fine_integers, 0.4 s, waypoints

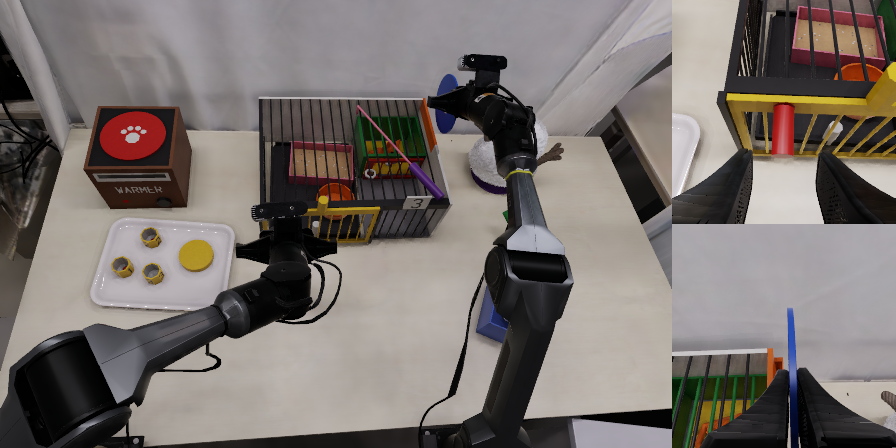R 652 -335 253, 82 4 -57, 5 -100 0, 4. L 363 8 179, 73 4 -68, 6 -100 1, 35. Camera 3 3 867, 48 -11 -87, -3 -99 10
65246,-33497,25252,-27631,-636,-14449,382,36297,837,17887,-28666,-919,-12496,3535

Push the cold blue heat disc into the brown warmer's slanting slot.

64898,-33793,25693,-27568,-348,-14409,0,36305,842,17880,-28667,-919,-12499,3560
